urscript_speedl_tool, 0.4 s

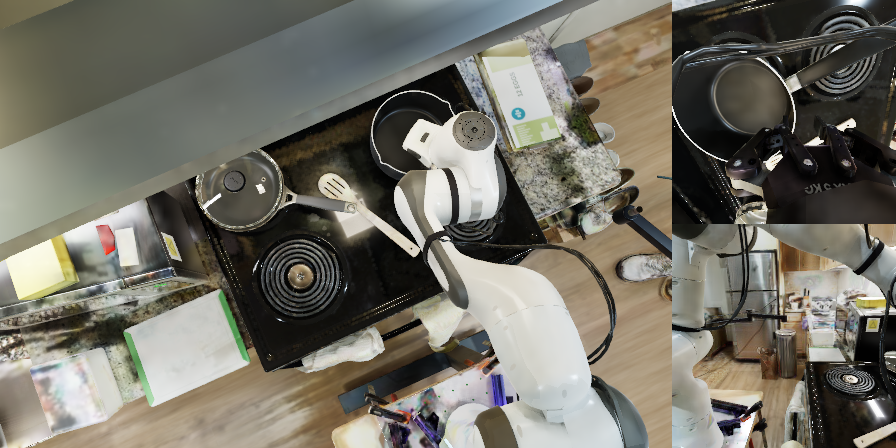R 210 1094 271, -2 100 4, 23 4 -97, 45. Camera 1271, 0 99 14, 100 0 0

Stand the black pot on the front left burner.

speedl(in_tool([0.000, 0.000, 0.035, 0.00, 0.00, 0.00]), a=5)
rq_move(138)
